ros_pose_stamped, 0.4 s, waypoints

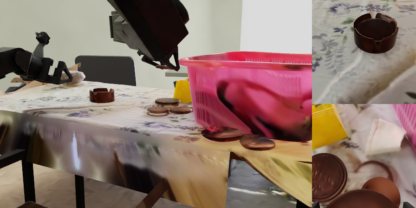R 614 -66 141, 66 -24 -71, -33 -94 1, 63. L 438 227 107, 92 1 -40, 1 -100 -1, 100. Camera -320 -555 250, 85 49 -21, 50 -87 0
right_pose: {position: {x: 0.6137, y: -0.0657, z: 0.1408}, orientation: {x: 0.911, y: -0.154, z: 0.375, w: 0.067}}
right_gripper: {position: 0.0632}
left_pose: {position: {x: 0.4378, y: 0.2275, z: 0.1071}, orientation: {x: -0.835, y: -0.002, z: -0.550, w: 0.005}}
left_gripper: {position: 0.0995}

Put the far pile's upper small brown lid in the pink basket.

right_pose: {position: {x: 0.6133, y: -0.1263, z: 0.2333}, orientation: {x: 0.918, y: -0.089, z: 0.384, w: 0.036}}
right_gripper: {position: 0.0223}
left_gripper: {position: 0.0993}
